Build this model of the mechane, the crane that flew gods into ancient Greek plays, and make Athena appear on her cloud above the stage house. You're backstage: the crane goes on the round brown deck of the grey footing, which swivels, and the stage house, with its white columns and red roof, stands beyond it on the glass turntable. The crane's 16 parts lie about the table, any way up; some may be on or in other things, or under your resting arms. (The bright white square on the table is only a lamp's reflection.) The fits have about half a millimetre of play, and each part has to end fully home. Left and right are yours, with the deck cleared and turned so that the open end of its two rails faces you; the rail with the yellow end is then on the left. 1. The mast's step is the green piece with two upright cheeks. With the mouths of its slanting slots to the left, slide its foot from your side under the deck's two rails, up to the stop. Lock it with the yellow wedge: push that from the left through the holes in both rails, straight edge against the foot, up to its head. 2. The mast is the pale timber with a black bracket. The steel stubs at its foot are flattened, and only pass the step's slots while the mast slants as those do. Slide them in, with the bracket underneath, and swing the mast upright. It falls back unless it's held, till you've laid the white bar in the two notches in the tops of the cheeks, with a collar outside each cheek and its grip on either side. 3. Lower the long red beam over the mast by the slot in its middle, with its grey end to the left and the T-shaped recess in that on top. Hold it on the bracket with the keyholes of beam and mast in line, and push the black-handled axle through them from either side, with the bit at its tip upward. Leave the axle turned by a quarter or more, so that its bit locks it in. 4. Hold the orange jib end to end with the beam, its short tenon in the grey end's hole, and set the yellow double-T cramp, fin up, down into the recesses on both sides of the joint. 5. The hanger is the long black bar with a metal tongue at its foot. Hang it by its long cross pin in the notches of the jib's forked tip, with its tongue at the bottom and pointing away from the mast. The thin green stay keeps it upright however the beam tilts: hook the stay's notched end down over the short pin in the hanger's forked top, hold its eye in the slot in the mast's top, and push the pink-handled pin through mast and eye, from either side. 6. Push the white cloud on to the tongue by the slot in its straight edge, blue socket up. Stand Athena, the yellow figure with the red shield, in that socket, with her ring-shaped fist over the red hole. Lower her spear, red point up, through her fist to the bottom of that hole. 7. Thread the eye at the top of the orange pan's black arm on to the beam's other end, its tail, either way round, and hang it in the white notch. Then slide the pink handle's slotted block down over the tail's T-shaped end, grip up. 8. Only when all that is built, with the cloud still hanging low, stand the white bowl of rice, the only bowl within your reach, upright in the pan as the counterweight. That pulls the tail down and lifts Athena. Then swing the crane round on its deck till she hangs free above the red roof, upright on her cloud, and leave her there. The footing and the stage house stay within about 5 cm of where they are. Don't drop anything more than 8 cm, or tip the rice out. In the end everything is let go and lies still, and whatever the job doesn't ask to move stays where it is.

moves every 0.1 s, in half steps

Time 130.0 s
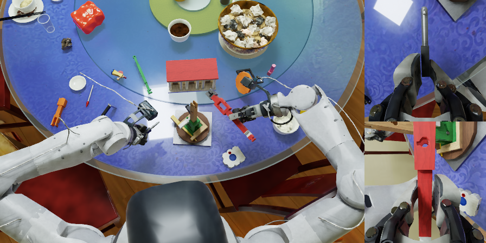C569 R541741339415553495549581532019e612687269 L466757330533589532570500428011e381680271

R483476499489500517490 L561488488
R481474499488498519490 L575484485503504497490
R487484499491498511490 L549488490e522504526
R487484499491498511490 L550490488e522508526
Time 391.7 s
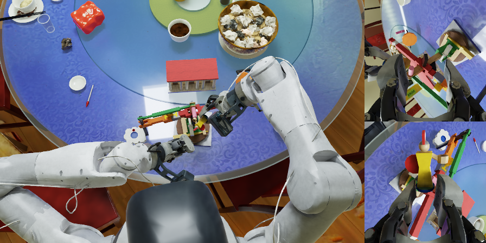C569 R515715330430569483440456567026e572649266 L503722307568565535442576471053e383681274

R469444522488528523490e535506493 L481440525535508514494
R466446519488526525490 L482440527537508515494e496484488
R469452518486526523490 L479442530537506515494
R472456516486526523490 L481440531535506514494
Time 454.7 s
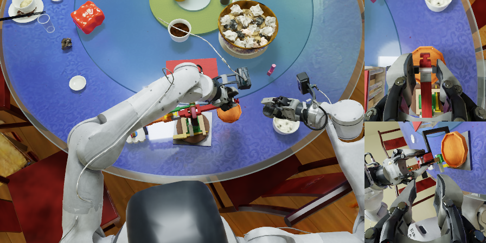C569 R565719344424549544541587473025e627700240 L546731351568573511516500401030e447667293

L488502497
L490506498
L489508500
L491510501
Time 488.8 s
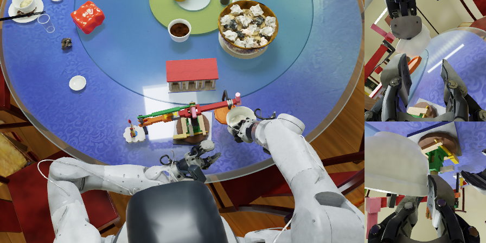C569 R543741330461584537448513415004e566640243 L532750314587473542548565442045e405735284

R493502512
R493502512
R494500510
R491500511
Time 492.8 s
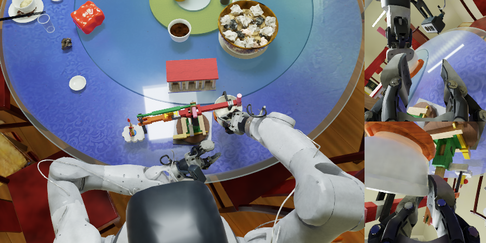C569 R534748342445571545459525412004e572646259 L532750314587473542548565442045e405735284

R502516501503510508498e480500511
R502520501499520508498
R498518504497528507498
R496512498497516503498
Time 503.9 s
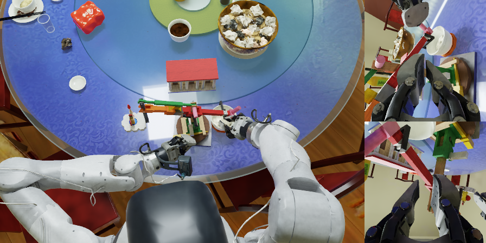C569 R536740337450571550446519418017e556641249 L510740320584521550510584447000e382705277

R502422505 L467472508504496523500
R502424505 L466472510504496523500
R502454505 L461468510506496528500
R500482504e512498487 L453464515506494533500e481466473
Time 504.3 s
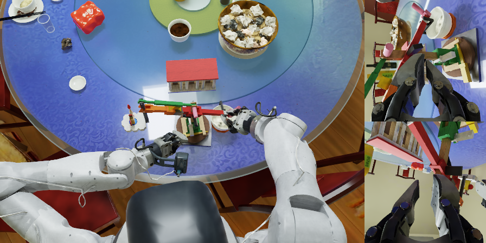C569 R536729337451571551446521418017e554639242 L502736322576538553494585448000e378697273

Re515498495 L451458514505494535500e483468473
R497496501 L451456514506494533500
L455458514507496531500
L461466512506496526500
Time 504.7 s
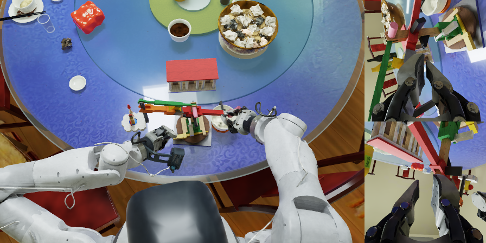C569 R536729337450571551446521418017e556639241 L491730324563554556475582449000e376691269

L469472513506496522500
L484482508504498510500
L489484506503500508500
L483488504502498512500
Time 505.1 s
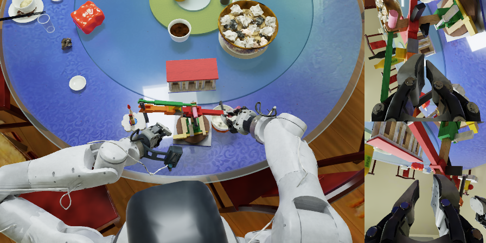C569 R536728337450571551446521418017e556639241 L487727325556559558467580450000e376688268

L484486508502498512500
L489488506501500509500
L490490504501498507500
L490490504501498507500
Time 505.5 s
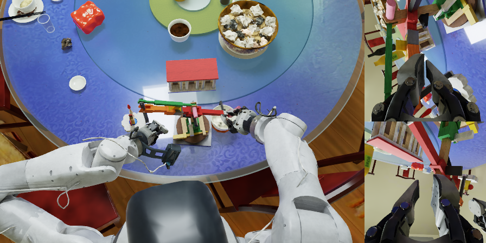C569 R536728337450571551446521418017e556639241 L484725326551563559462578450000e376686268

L492490503501500507500
L491490505501498507500
L495494502
L499496502e499508502
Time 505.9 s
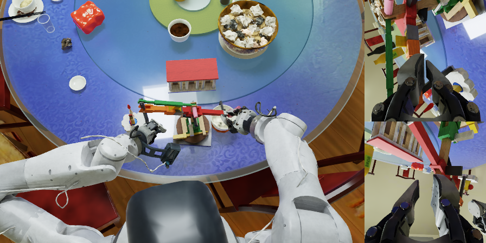C569 R536728337450571551446521418017e556639241 L483724326548564560460577450000e377684268

hold
hold
hold
hold
L499500519
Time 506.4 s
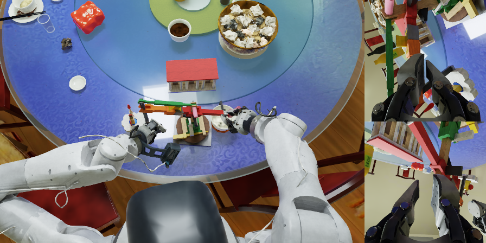C569 R536728337451571551446521418017e556639241 L483724327548564560460577450000e377685268

L496500537
L493502538500500500500
L493504532
L495504524500500496500
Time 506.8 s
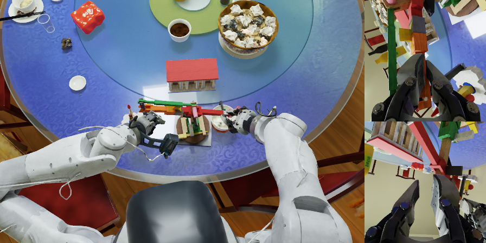C569 R536728337451571551446521418017e556639241 L482723334549563560460577451000e377686269

L494504519499500493500
L492506519497498490500
L494504521499498491500
L492504520499498491500
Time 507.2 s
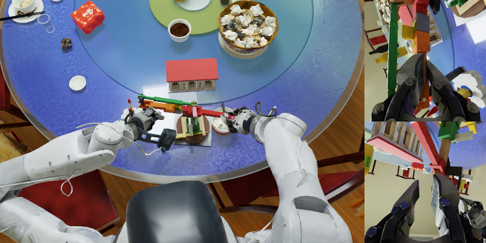C569 R536728337451571551446521418017e556639241 L481724338553560560465580451000e376688268

L492504520499498491500
L492504531499496487500
L493504543497496481500
L494504547495498481500e498528504
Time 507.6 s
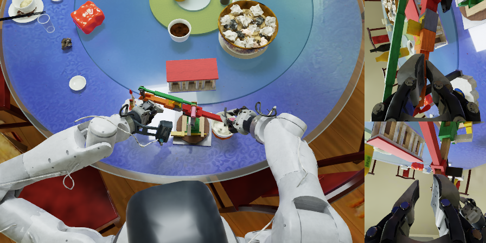C569 R536728337451571551446521418017e556639241 L481723344559555560474583450000e375691268

L496506548495498481500e500530506
L503502546496498477500
L508502544496498477500
L510504543496500479500
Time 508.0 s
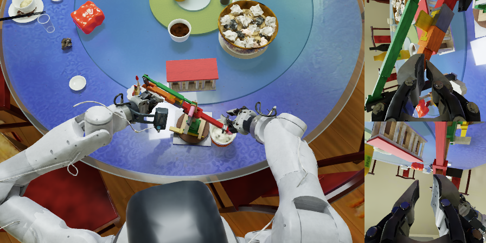C569 R536728337451571551446521418017e556639241 L482724353567546559488584448000e376696270

L512502544494500478500
L515502543493500475500
L517502542492502473500
L521504539491502475500
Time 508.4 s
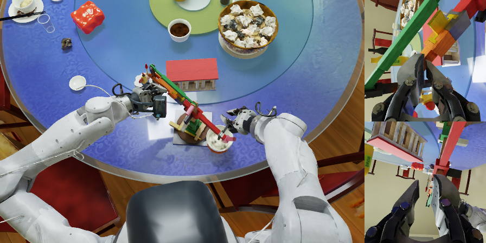C569 R536728337451571551446521418017e556639241 L486724362575536556502583444000e379699274

L523504540491502475500
L529502536489504474500
L529502534489504474500
L533500531489504474500e530538527
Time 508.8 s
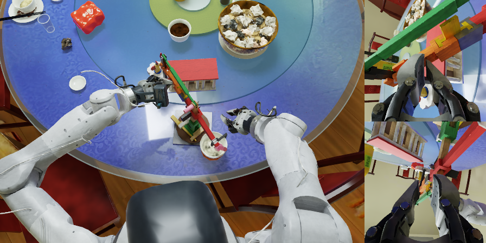C569 R536728337451571551446521418017e556639241 L492724368582525551515576437000e384704280

L534502529487506473500e532540528
L537500526485508472500
L538502524486506475500
L542500519486508475500
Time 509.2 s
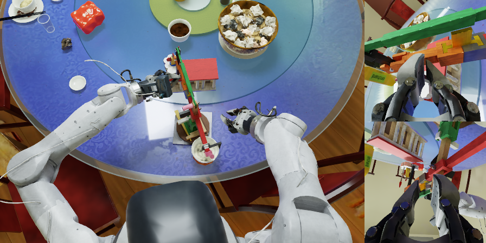C569 R536728337451571551446521418017e556639241 L499724373589513544525566429000e392710286

L543500516485510474500
L540502512486508477500
L536502508487508479500
L528502505488506482500
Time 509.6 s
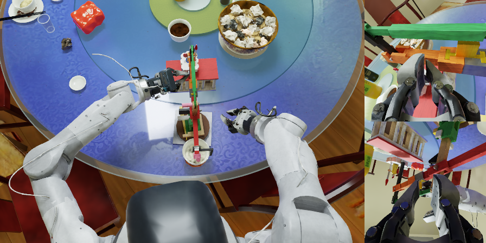C569 R536728337451571551446521418017e556639241 L507724375593502538530554421000e398715290

L522500505490506487500
L487500499496504494500
L456500497e475510481
L442500494500498500540e465510475
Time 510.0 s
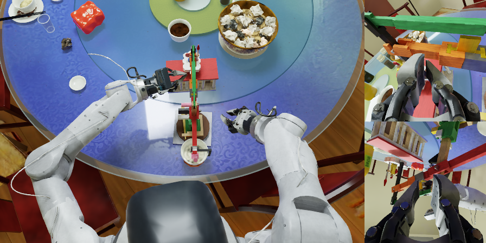C569 R536728337451571551446521418017e556639241 L503724375593500536531551419005e398717289

L454496490499498497540
L466498488501500498530
L481500492500502500510
L483500493
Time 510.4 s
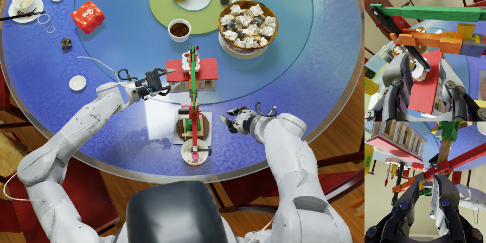C569 R536728337451571551446521418017e556639241 L497724373593500536531550419039e393717286

L483498493
L481498494
L485498494
L487498495
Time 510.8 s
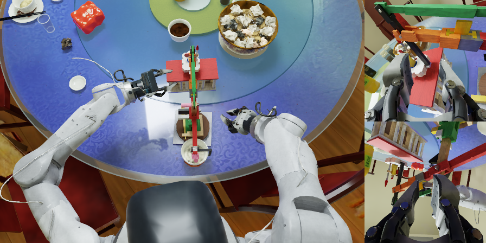C569 R536728337451571551446521418017e556639241 L494724372593500536531550419039e391717284

L489498495
L489500495
L489500495
L493500497
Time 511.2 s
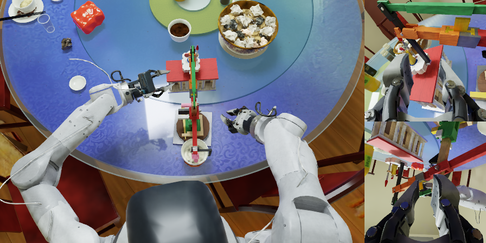C569 R536728337451571551446521418017e556639241 L492724372593500536531550419039e390716283

L497498497
hold
hold
hold
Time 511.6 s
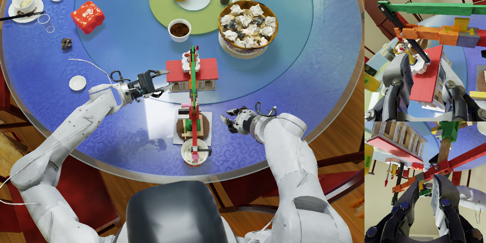C569 R536728337451571551446521418017e556639241 L491724371594500535531550419039e390716283

hold
hold
hold
hold
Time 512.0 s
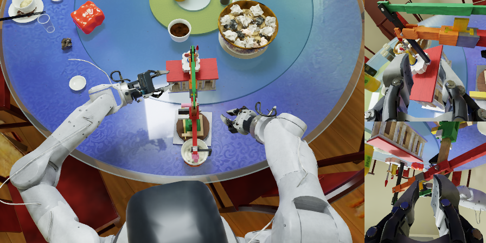C569 R536728337451571551446521418017e556639241 L491724371594500535531550419039e390716283

hold
hold
hold
hold
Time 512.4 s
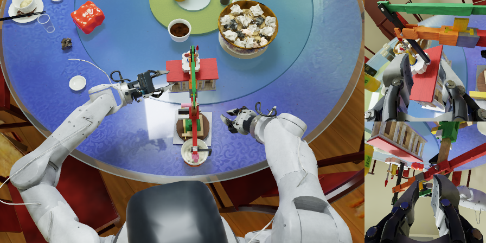C569 R536728337451571551446521418017e556639241 L491724371594500535531550419039e390716283

hold
hold
hold
hold
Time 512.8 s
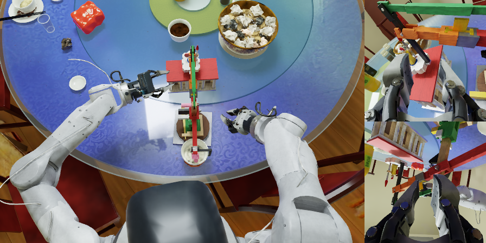C569 R536728337451571551446521418017e556639241 L491724371594500535531550419039e390716283

done
